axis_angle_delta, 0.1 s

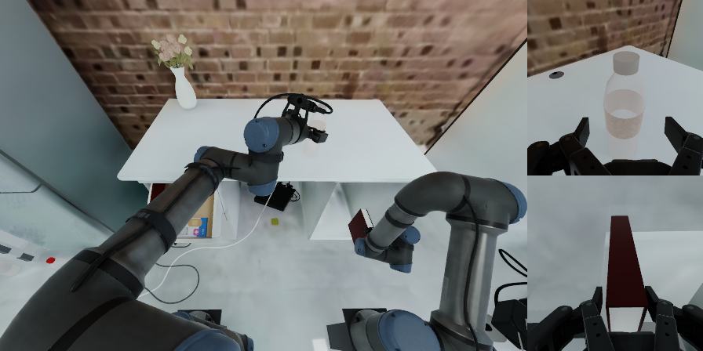R 465 -541 -490, 46 0 -89, 1 100 0, 52. L 553 -99 142, 69 -59 -42, -65 -76 0, 87. Camera 3 74 529, 65 -1 -76, -1 -100 0

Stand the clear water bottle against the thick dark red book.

right position: -4.1 0.0 -1.1; rotation: 1.00 -0.04 0.00 1.5; gripper: 5.2
left position: 2.2 -1.9 -1.0; rotation: 0.03 1.00 -0.03 0.1; gripper: 8.7
